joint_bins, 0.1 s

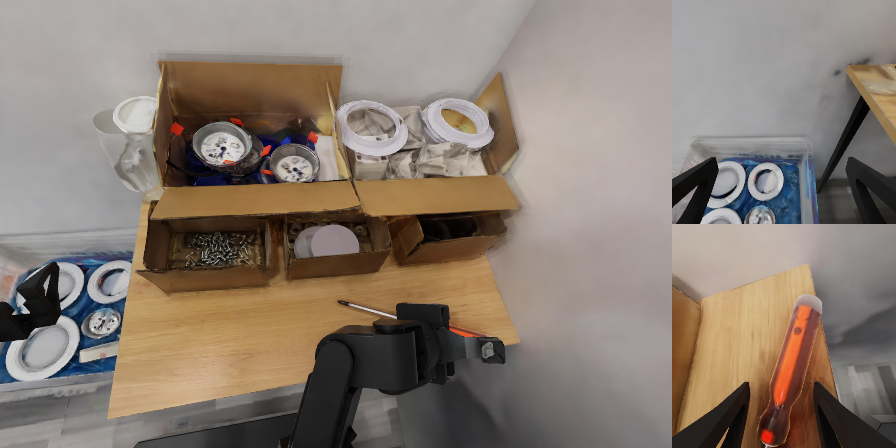R joints -10 -11 -17 -112 36 -71 71, 293 -395 24, 18 -76 -63, -94 5 -34, 48. L joints -1 -6 1 114 5 1 -43, 445 232 37, 94 1 -35, 0 -100 -2, 99. Camera 237 -144 503, 47 -19 -86, -14 -98 14

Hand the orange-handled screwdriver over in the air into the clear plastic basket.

127 127 127 129 129 128 128 16 128 128 128 128 128 128 128 253
